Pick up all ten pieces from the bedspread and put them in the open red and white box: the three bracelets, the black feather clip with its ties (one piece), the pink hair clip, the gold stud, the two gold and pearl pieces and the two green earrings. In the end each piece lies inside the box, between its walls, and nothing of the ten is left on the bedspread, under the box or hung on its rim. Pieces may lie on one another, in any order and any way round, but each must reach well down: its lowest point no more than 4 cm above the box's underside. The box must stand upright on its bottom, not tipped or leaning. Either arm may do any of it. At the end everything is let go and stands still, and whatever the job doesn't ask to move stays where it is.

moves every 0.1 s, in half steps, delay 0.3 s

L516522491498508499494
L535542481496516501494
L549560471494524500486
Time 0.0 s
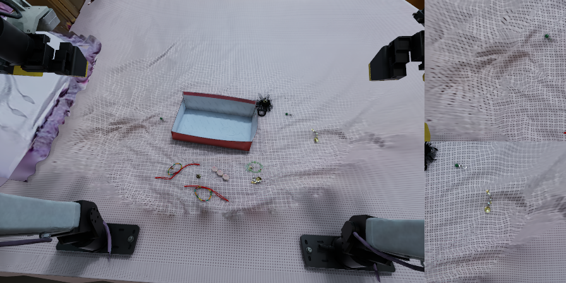C554 R593560331504587549600496499094 L416562343501587549600500497094

L556558469496528501489
L555554473497526501494
L556556476497528501489
L555558478497528501489
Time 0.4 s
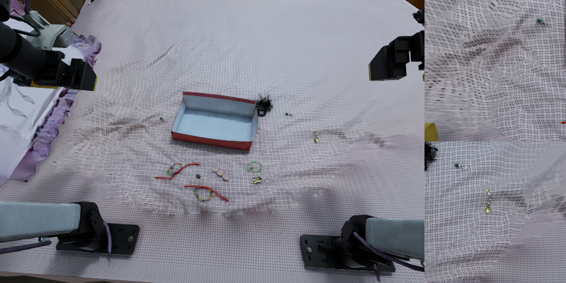C554 R593560331504587549600496499094 L420570339505590543599500490082

L553558477499526502494
L535536485502518501500
L535536485502518501490
L538540484502520501490
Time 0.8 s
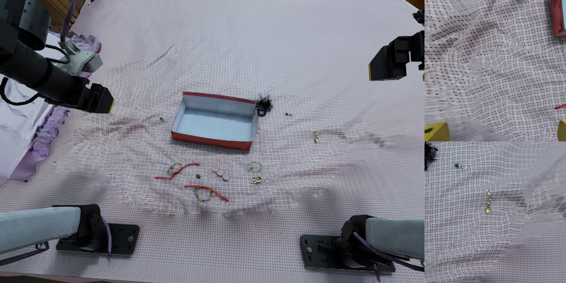C554 R593560331504587549600496499094 L429581334511592538597499475069

L549558475497524501494
L537540481497518501500
L535538485499516502493
L538542484501518503493
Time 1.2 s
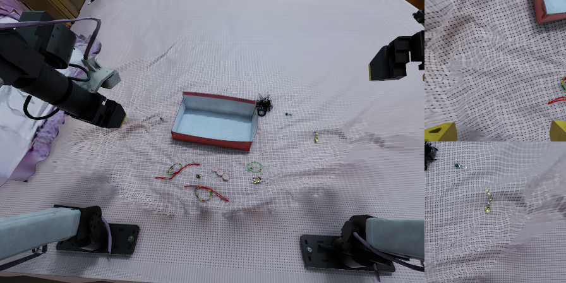C554 R593560331504587549600496499094 L436589330514593535593499464059

L548560475497522503500
L532542482497514501500
L533540486499514502500
L540544485499516502500
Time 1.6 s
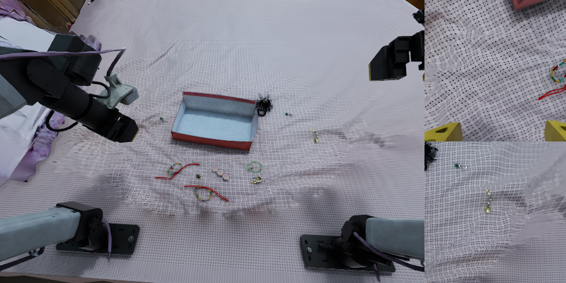C554 R593560331504587549600496499094 L442597326517594530588499453052

L550560474497520503500
L535544481497512501500
L530542488497510501500
L531540490497510501500
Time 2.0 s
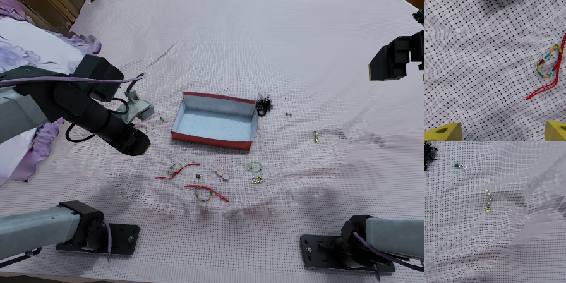C554 R593560331504587549600496499094 L449605322519595526582499443052

L535548485497514503500
L531544484495512502500
L521532490497508501500
L517524494497504501500
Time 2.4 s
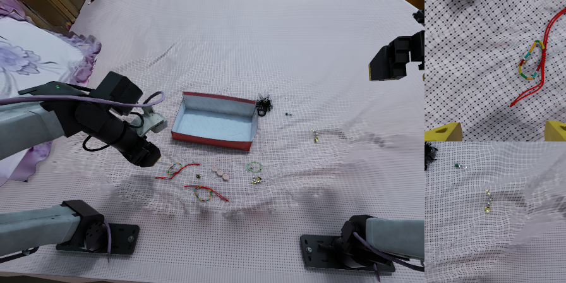C554 R593560331504587549600496499094 L454612319520595522576499435052

L515522493497504501500
L514522490497504503500
L510522489497504503500
L508520490
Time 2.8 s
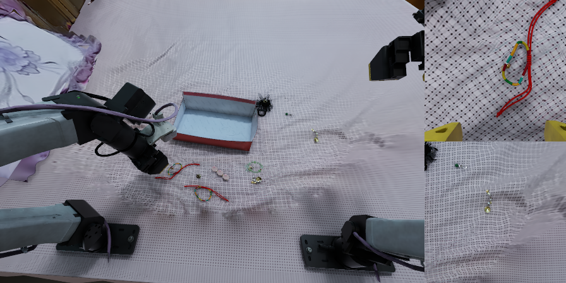C554 R593560331504587549600496499094 L458617318521596519572498431052

L506520489497502503500
L506520489497502503500
L503516491
L500512494
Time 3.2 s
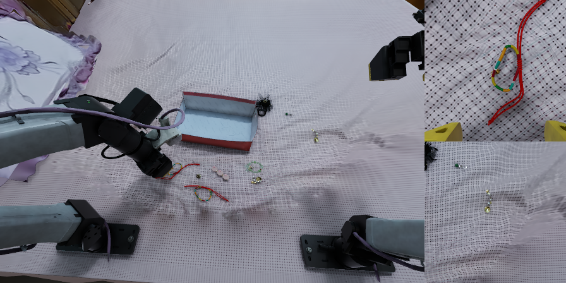C554 R593560331504587549600496499094 L461619317521596518570498428052

L497508497
L496508494
L496508494
L496508494
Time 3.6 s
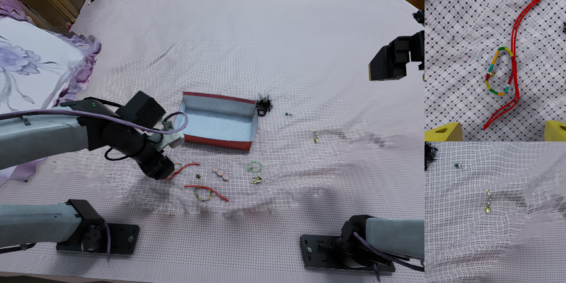C554 R593560331504587549600496499094 L462620316521596518569498427052

L496508494
L496506494
L497502497
hold
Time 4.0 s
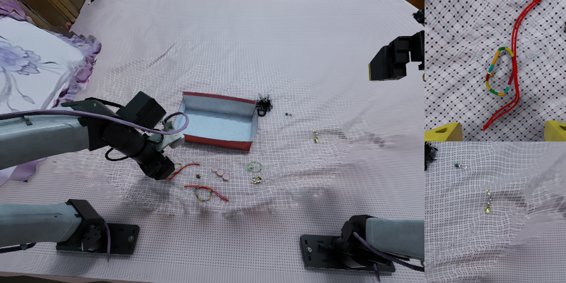C554 R593560331504587549600496499094 L462621316521596517569498428052

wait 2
L508522507
L516544514
L515542516
L518540519
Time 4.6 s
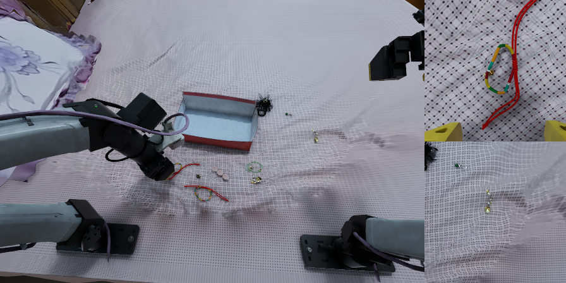C554 R593560331504587549600496499094 L462622316520597517569498428052

L523528525508500495500
L525532526506500494500
L522530523506500496500
L518522521506500496500
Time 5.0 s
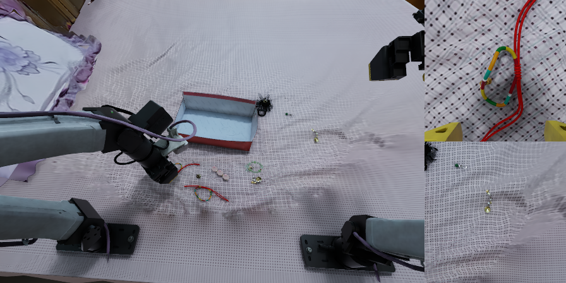C554 R593560331504587549600496499094 L463629316518597514569498428052

L517516519506500494500
L513514516506500496500
L512516513
L511516510
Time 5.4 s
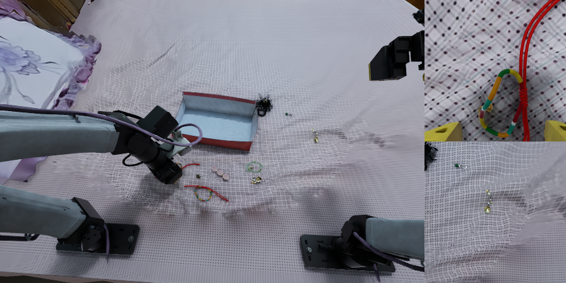C554 R593560331504587549600496499094 L465634318518597515569498428052

L509516510
L507512509
L506510506
L504510501
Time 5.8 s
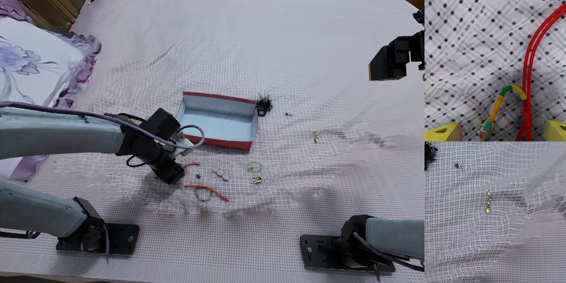C554 R593560331504587549600496499094 L466637320518597516569499428052

L504512501
L504512501
L502510501
L502510501
